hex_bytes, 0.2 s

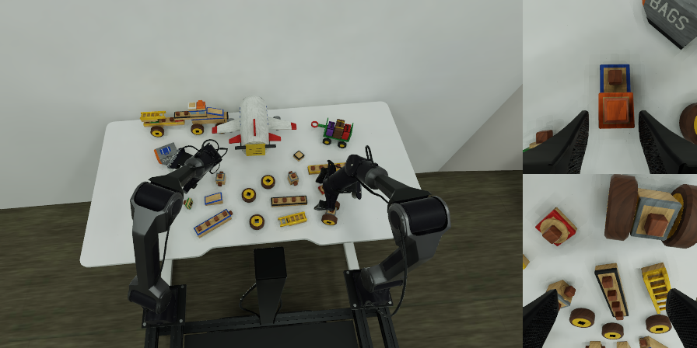R 186 921 449, -35 93 8, -14 4 -99, 93. L -264 950 528, -47 87 16, 33 1 94, 43. Camera 1007, -1 87 50, 100 1 0

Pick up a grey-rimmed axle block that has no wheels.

90C87478883780989D0DB8028077E68008008008FA
